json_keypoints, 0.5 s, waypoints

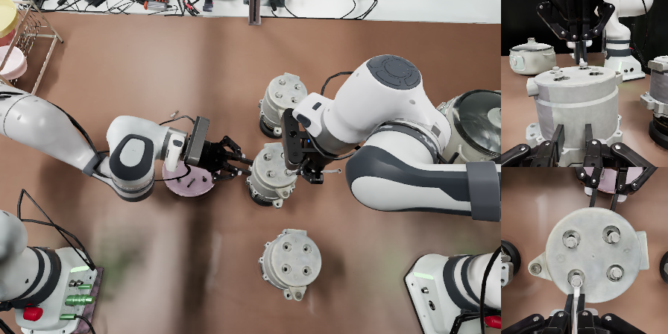R 248 -112 203, -3 17 -98, 100 6 -2, 7. L 275 19 142, -18 -95 -26, -98 18 1, 27. Camera -2 20 838, 37 -1 -93, 2 -100 2
{"right": {"points": [251.5, -132.7, 321.3, 234.1, -113.0, 203.4, 261.5, -111.4, 202.8]}, "left": {"points": [295.6, 132.6, 173.4, 251.4, 22.8, 142.7, 297.8, 14.3, 142.3]}}

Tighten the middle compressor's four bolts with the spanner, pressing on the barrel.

{"right": {"points": [252.8, -128.9, 320.7, 238.8, -109.4, 202.8, 258.7, -108.2, 202.3]}, "left": {"points": [295.5, 135.5, 174.9, 250.8, 26.0, 143.8, 297.3, 17.3, 143.4]}}
